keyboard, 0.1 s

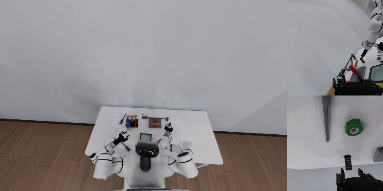R 290 1214 525, 36 52 78, -90 -2 43, 44. L -162 1077 390, 78 -1 62, 47 67 -58, 36. Camera 1281, 0 78 63, 100 0 0

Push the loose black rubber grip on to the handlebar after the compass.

R> f2 w2 q1 l1 L> x1
